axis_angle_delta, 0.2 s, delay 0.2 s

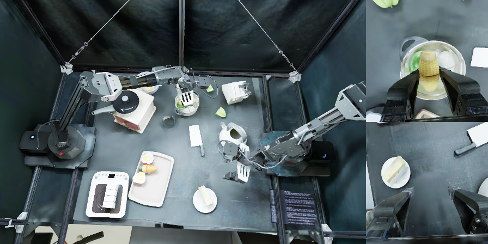R -93 -198 91, -7 56 -82, 96 -17 -20, 62. L 236 -35 53, 4 -20 -98, -96 -26 1, 33. Camera -320 -19 1040, 41 0 -91, 3 -100 2

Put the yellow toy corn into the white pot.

right position: 0.0 0.0 0.0
left position: 0.3 0.1 -0.2; rotation: -0.94 -0.34 -0.03 0.3; gripper: 2.1
